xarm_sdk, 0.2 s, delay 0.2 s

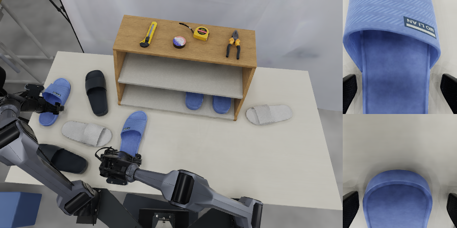R 181 186 18, 35 1 -94, 5 100 3, 99. L 383 574 32, 42 -4 -90, -8 -100 1, 98. Camera 2 -4 893, 42 1 -91, 8 -100 3
right.set_servo_cartesian([180.9, 186.4, 18.0, 178.3, 20.5, 176.4])
right.set_gripper_position(843)
left.set_servo_cartesian([383.4, 573.9, 31.7, 179.6, -25.2, -4.6])
left.set_gripper_position(840)

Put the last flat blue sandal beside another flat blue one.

right.set_gripper_position(850)
left.set_servo_cartesian([386.2, 576.0, 19.1, 179.9, -25.1, -4.4])
left.set_gripper_position(847)
